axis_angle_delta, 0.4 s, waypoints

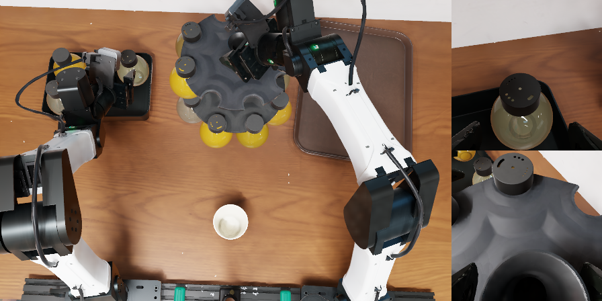R 488 9 246, 45 61 -65, 82 -57 3, 73. L 496 275 126, 89 -19 -42, -22 -97 -2, 59. Camera 37 26 905, 33 0 -94, 3 -100 2

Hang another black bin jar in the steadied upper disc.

right position: 0.0 0.0 0.0; gripper: 7.3
left position: 0.6 0.3 -0.2; rotation: -0.77 0.35 0.52 1.1; gripper: 6.0
